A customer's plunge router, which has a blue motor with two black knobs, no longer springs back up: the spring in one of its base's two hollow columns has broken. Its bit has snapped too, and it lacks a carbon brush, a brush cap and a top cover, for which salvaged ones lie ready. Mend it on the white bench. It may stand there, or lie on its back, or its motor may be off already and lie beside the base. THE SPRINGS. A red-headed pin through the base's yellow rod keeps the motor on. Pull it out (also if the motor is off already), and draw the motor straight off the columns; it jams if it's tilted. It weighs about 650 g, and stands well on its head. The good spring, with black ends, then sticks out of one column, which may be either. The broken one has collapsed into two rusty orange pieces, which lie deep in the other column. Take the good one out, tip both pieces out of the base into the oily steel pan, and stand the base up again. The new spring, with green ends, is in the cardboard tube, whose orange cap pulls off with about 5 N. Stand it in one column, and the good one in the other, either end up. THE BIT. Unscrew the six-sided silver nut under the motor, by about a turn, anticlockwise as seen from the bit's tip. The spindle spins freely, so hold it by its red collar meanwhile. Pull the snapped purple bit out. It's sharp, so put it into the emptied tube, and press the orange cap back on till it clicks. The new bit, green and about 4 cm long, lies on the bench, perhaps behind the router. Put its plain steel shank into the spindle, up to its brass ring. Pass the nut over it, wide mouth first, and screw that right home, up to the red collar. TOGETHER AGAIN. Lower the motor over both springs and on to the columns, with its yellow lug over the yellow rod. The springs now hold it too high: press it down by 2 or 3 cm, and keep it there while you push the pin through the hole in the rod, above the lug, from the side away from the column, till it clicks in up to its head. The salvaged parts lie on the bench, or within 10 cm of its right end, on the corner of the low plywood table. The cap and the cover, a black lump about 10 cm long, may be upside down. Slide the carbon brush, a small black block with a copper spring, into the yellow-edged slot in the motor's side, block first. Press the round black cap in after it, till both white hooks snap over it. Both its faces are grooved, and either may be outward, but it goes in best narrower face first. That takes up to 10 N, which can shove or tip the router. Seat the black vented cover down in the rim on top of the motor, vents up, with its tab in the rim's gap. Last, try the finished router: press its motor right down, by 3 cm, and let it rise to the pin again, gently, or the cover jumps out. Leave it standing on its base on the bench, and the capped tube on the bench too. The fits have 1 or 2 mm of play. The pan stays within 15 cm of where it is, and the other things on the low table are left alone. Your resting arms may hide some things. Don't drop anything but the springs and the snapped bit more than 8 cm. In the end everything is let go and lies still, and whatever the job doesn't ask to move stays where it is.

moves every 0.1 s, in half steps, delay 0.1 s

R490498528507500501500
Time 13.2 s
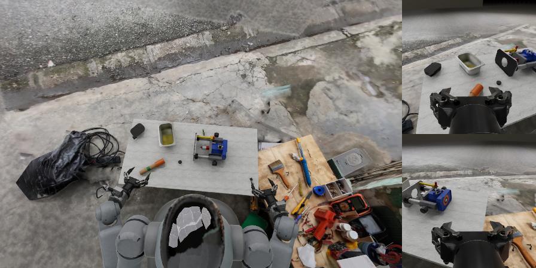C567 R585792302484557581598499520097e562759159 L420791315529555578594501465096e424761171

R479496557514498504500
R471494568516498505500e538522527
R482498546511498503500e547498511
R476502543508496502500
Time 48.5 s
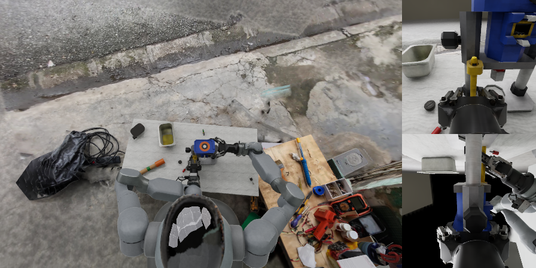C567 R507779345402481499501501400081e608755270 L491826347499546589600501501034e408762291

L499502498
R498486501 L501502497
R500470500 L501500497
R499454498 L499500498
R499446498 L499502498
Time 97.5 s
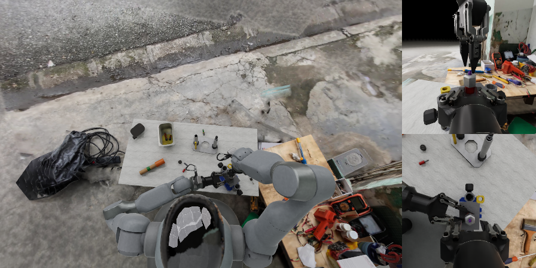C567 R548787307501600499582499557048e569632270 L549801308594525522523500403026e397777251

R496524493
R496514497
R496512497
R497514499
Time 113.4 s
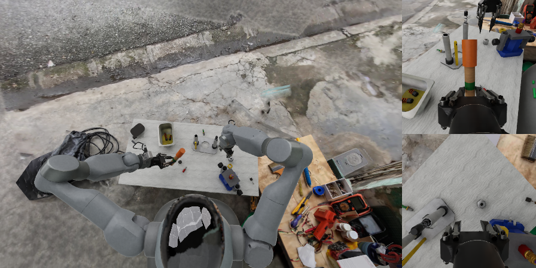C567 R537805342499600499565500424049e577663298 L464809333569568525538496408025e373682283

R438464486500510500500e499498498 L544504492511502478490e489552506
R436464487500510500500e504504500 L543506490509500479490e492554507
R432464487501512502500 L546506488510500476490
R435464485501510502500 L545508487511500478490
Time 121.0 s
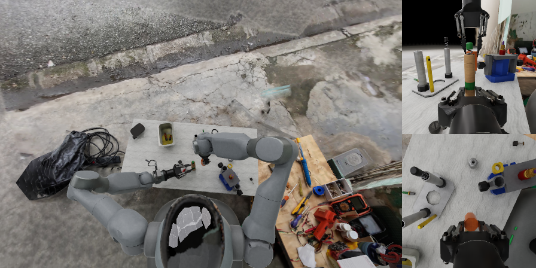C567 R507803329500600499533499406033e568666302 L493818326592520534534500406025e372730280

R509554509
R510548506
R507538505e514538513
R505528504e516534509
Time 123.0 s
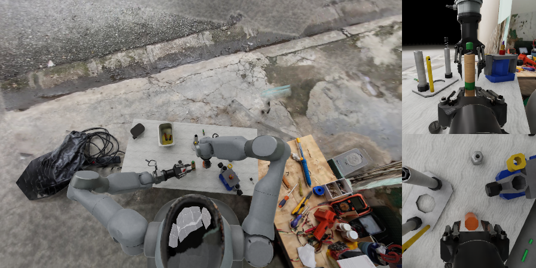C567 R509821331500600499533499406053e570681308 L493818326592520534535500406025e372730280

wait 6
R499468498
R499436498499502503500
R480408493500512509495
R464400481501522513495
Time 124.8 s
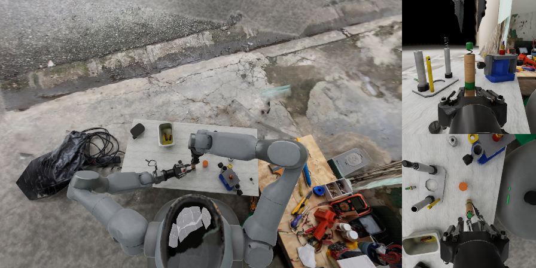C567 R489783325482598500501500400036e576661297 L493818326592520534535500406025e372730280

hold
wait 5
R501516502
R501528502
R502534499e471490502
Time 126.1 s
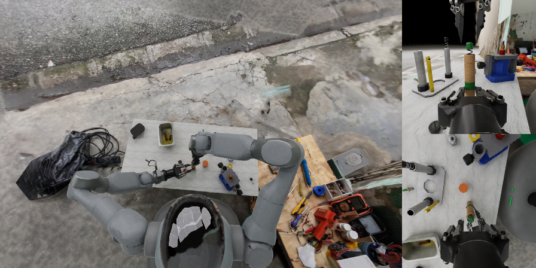C567 R490789326482598500501500400036e570659298 L493818326592520534535500406025e372730280

R499516498e485496501
R500516500e484494500
R504516503
R501510502
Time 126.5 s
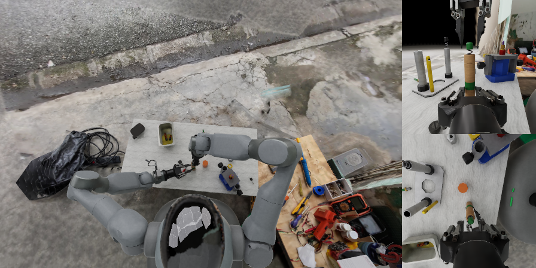C567 R490792325482598500501500400036e568659299 L493818326592520534535500406025e372730280

R500506500
hold
R500504500501500502465
R499504498501500502465
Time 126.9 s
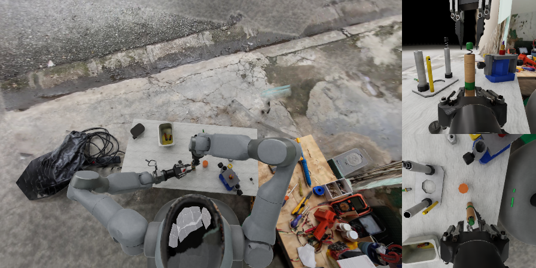C567 R490792326482598500501500400030e568660299 L493818326592520534535500406025e372730280

R501504497500500500476
R502502499500500500487
R502502499500500500487
R502502499500500500487
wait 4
R500466500
R500430500
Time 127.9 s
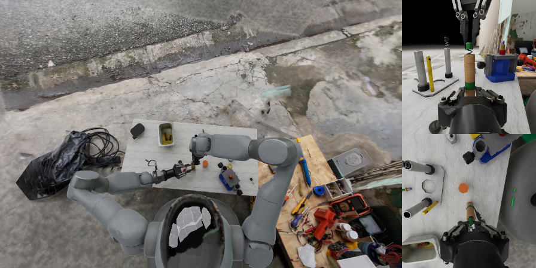C567 R490792325481598500501500400014e569659298 L493818326592520534534500406025e372730280

R497408504
R496408502e494438451
R496410500e489436447
R499410503
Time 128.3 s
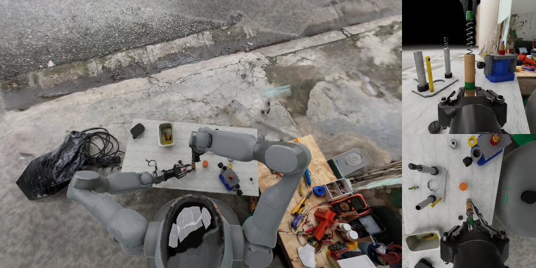C567 R490775325481598500501500400014e570649290 L493818326592520534534500406025e372730280

R500412504
R497408506
R499438535e478470473
R501468564e467490498
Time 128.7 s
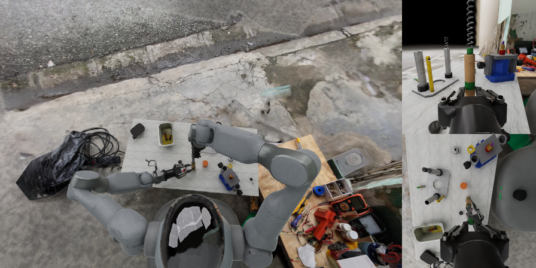C567 R490758326481598499502500400014e569641282 L493818326592520534534500406025e372730280

R508488573
R504490571
R504492573
R502494574
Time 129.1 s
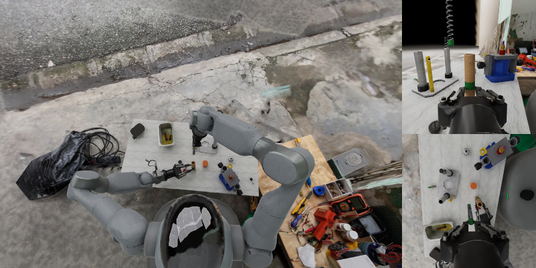C567 R491755339481598500502500400014e565641284 L493818326592520534534500406025e372730280

R502494574
R503494576
R503492576e489538538
R503492567e494540535
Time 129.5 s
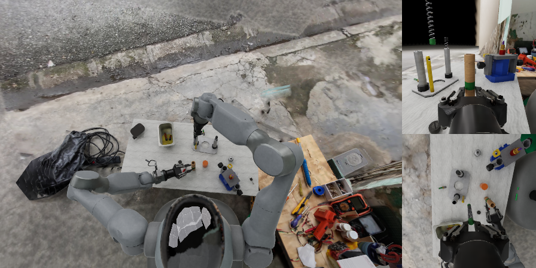C567 R493754354482598500502500400014e560646290 L493818326592520534534500406025e372730280

R496492555
R495490546
R499494535
R500496530e502524520
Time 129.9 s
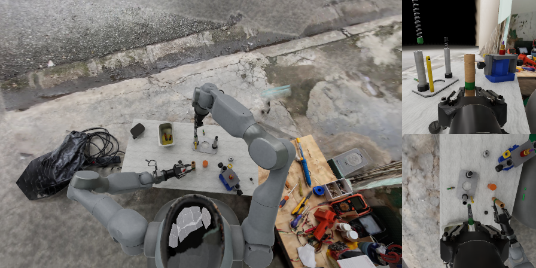C567 R493754364481598500501500400014e559652295 L493818326592520534534500406025e372730280

R499498523e508526519
R493494515
R496498509
R497506504
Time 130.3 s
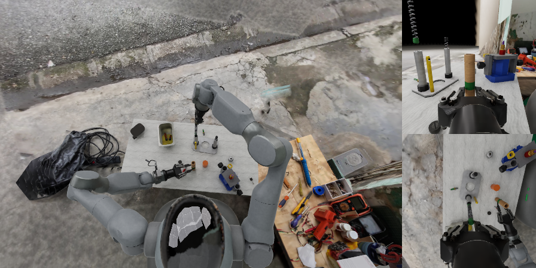C567 R494754368481598500501500400014e559656298 L493818326592520534534500406025e372730280

R496512500
R497512499e514516508
R497510499e516518509
R494502497
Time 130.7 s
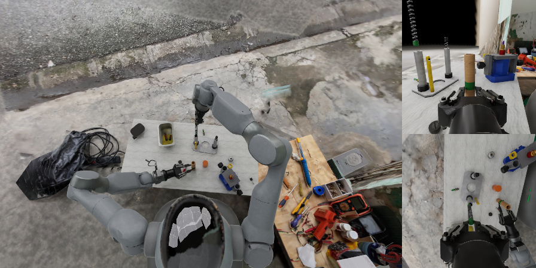C567 R494756369482598501501501400014e560658299 L493818326592520534534500406025e372730280

R495496498
R496498497
hold
hold
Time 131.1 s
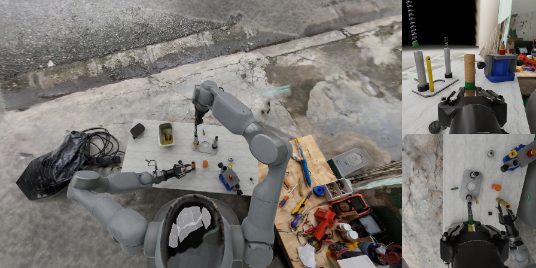C567 R493756369481598500501500400014e561659300 L493818326592520534534500406025e372730280

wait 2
R503508501
R504520500
R504530498
R501536497
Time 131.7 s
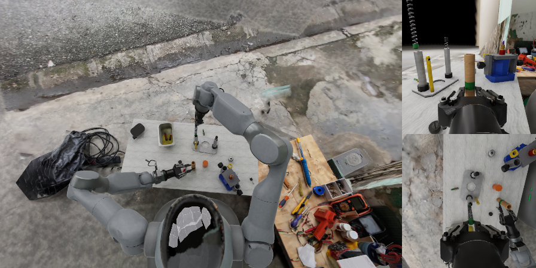C567 R494759369481598501501501400014e562660300 L493818326592520534534500406025e372730280

R499552498
R499572498
R502554495
R502548495501500497490
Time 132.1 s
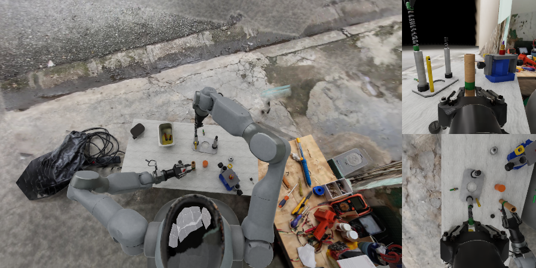C567 R493768369481598501501501400014e562664303 L493818326592520534534500406025e372730280

R500550500
R501552497e505538518
R501530497e507530512
R497522499
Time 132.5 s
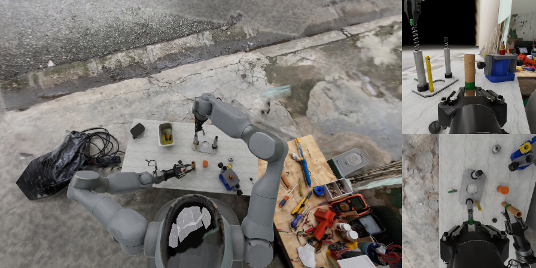C567 R494778368482598501501501400014e562669305 L493818326592520534535500406025e372730280

R498522501499500498490
R499526498
R498520501
R500518500
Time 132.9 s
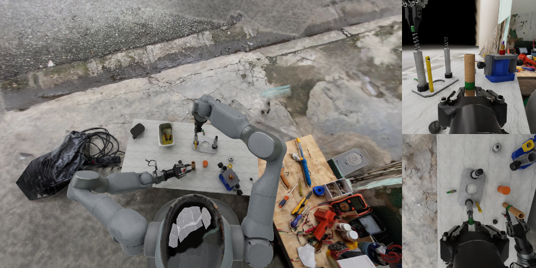C567 R493782368483598501501501400014e563672306 L493818326592520534535500406025e372730280

R500516500
R500516500
R500516500e506518506
R500514500e507518505
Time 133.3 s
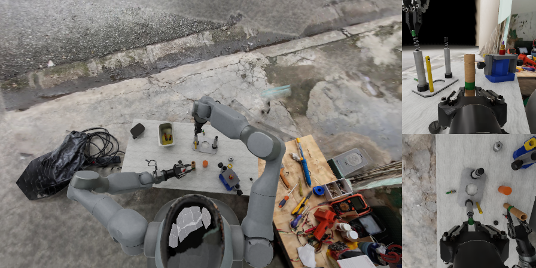C567 R493785368483599501501501400014e562674307 L493818326592520534535500406025e372730280

R497508499
R498502501500500500521
R500500500500500500521
R500500500500500500517
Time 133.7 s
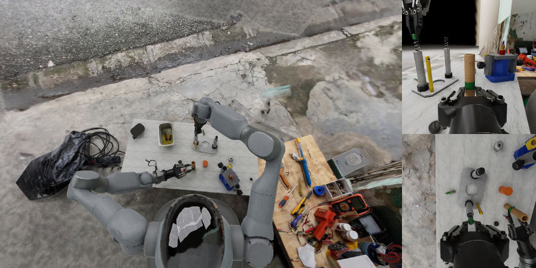C567 R493786368483599501501501400022e563676308 L493818326592520534535500406025e372730280

R500500500500500500506
hold
hold
hold
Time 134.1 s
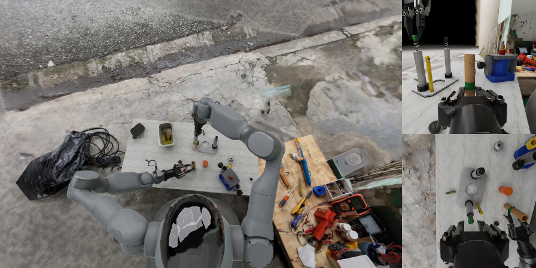C567 R493786368483599501501501400034e564675307 L493818326592520534535500406025e372730280

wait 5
R509472491
R517442481501500497500
R529452466
R540484448501502497500
R550504436498502496500
